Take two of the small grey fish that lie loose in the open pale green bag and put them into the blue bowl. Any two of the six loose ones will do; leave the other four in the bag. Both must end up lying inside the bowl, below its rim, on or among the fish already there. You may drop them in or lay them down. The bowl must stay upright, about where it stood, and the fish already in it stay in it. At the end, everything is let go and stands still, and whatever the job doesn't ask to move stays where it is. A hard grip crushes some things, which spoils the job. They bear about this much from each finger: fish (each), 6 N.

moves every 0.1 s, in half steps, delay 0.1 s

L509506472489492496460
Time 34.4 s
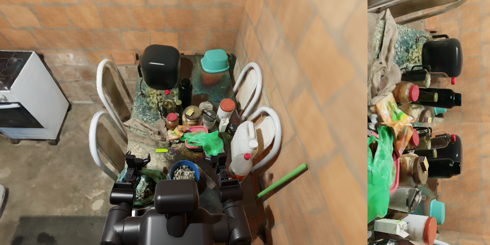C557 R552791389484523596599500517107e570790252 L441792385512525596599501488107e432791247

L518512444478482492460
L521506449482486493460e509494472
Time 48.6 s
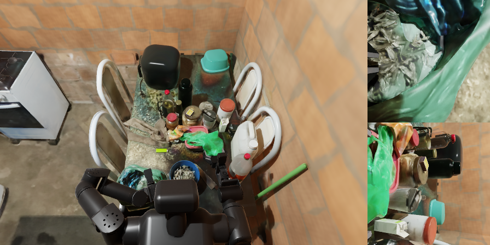C557 R552791389484523596599500517107e570790252 L455836334478594528593511536014e394747316

hold
hold
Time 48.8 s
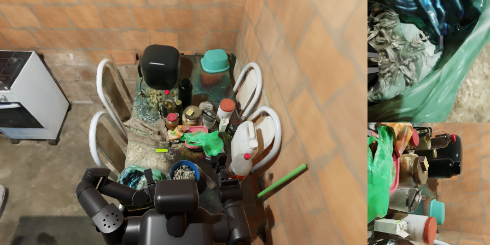C557 R552791389484523596599500517107e570790252 L455836334478594528593511536014e394746317

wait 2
L498510502
L497518505
L495520507
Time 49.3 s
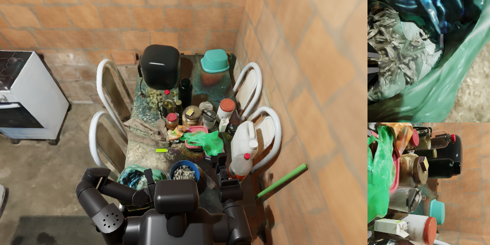C557 R552791389484523596599500517107e570790252 L456837335479594528593510536014e394747317

L494518503
L494516503e513492516
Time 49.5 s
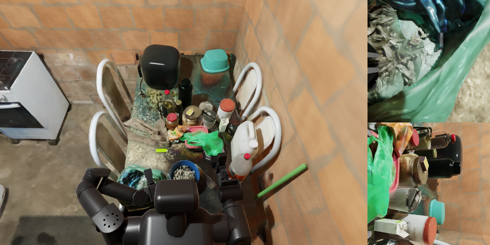C557 R552791389484523596599500517107e570790252 L455839335479594528593510536014e395747317

L496512501e516488520
L497508509
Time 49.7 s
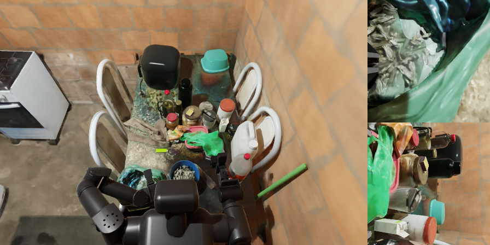C557 R552791389484523596599500517107e570790252 L455840335479594527593510536014e396747318

L498510511
L497510507
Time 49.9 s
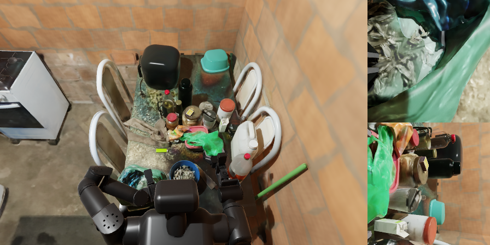C557 R552791389484523596599500517107e570790252 L455841336479594528593510536014e396746319

L498506500
Le507496507
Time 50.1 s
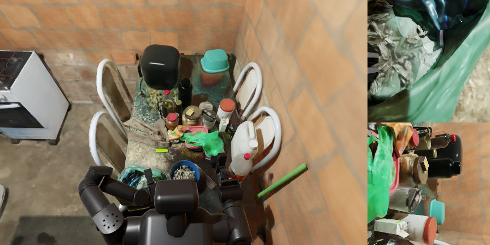C557 R552791389484523596599500517107e570790252 L455842336479594528593510536014e397746319

Le505494507
hold
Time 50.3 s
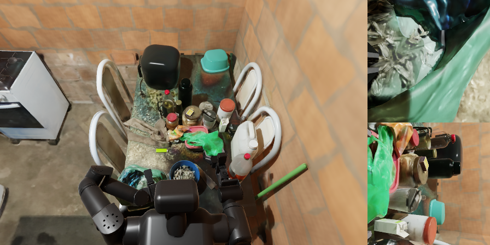C557 R552791389484523596599500517107e570790252 L454842336479594528593511536014e397746320

hold
hold
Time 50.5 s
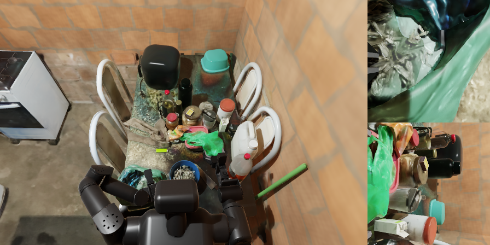C557 R552791389484523596599500517107e570790252 L454842336478594528593511536014e397746320

L498500502502500500493
L498500502500500500493
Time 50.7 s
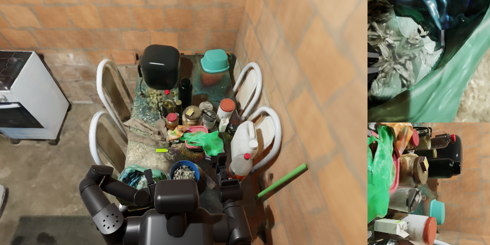C557 R552791389484523596599500517107e570790252 L454842336479594528593511536013e397746320

hold
hold
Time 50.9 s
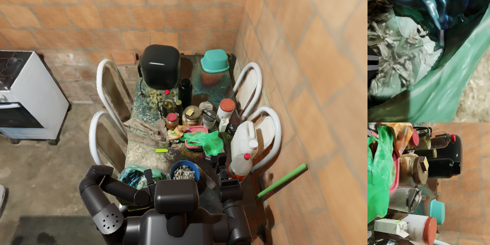C557 R552791389484523596599500517107e570790252 L454842336478594528593511536007e397746320

hold
hold
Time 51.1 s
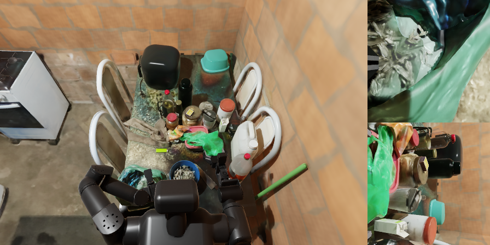C557 R552791389484523596599500517107e570790252 L454842336478594528593511536006e397745320

L502488498
L503478495
L508452490
